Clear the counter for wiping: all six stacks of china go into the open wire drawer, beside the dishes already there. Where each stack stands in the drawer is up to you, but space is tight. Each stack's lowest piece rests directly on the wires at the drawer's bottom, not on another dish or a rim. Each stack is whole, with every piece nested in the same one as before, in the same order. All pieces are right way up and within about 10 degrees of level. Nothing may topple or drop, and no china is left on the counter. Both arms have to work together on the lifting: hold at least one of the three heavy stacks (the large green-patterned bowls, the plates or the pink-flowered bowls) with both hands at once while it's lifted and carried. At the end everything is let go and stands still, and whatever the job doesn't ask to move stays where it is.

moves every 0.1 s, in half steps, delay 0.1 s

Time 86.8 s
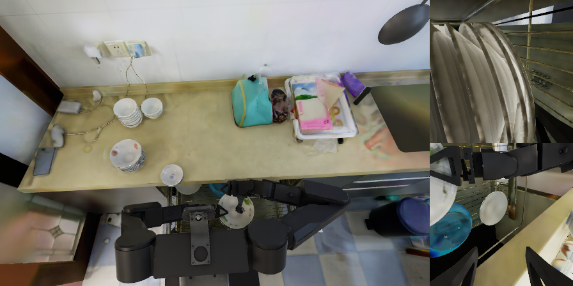C563 R507760318431571511428430499052e613710299 L508818301587550500450587501071e400756294

R499504492
R500504496
R500502496
hold
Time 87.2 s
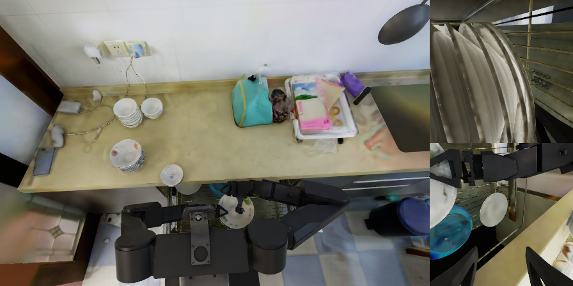C563 R507760317431571510428430500052e612710300 L508818301587550500450587501071e400756294

hold
R486490503500496502500 L506504500
R474480506500492502500 L512506501
R453464515502488504500 L518512501500500504500
R444452526506486504500 L524516500
R456460527506490504500 L522510500500500504500
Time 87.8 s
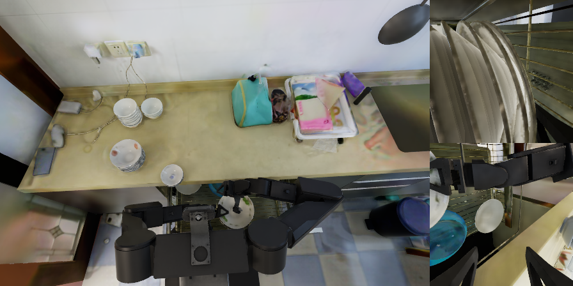C563 R501757316430571503429430497052e608712305 L510819302586551500449586501071e401756294

R456462529504492504500 L526510500
R455466535502494500500 L534508498
R445458542506492502500 L536506499
R443458542504494504496 L542502495
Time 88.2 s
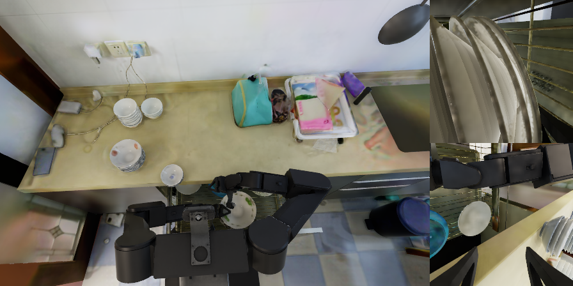C563 R491750318428569497431428490052e599713315 L513821303585552500448585501071e405757295

R445464542500496502500 L548500495
R445464542500496502500 L549498493
R445462546500498502500 L549498493
R442464548500500502500 L545498493
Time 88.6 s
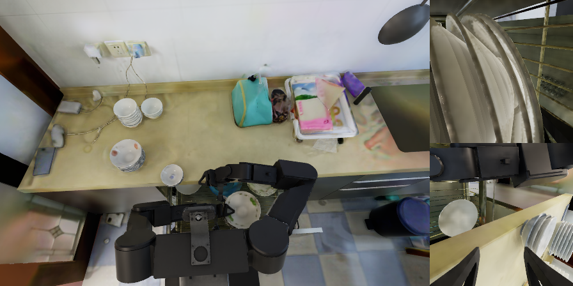C563 R480743323427568492433427487048e588712325 L518822303585553500447585501071e410759296

R438464548500500502500 L546498495
R439464546498500500500 L553496494
R438464548496504500500 L555496494
R451468543 L547496493
